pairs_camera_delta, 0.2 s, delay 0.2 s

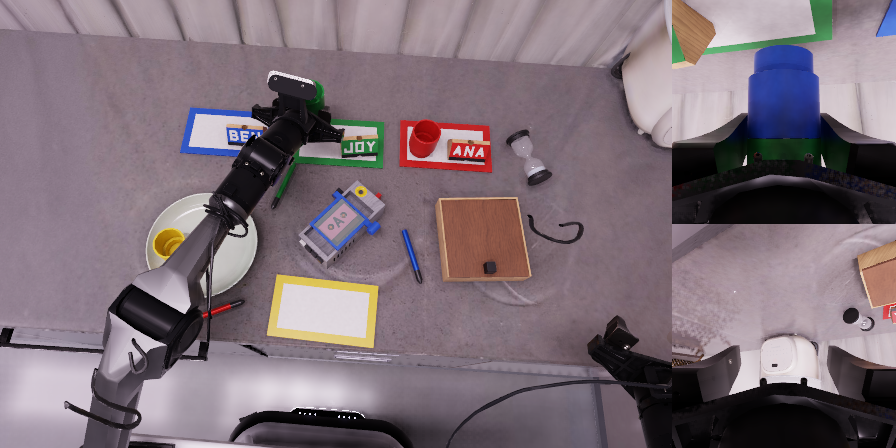R 403 157 553, 41 -38 83, -84 -50 19, 84. L -48 -213 798, 26 -56 79, -95 -29 10, 53. Camera 762, 1 -35 -94

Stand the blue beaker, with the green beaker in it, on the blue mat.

R: position x=+0 y=+0 z=+0 grip=+1 | L: position x=-76 y=-17 z=-34 rotation rx=+1.9 ry=-4.2 rz=-8.0 grip=-41
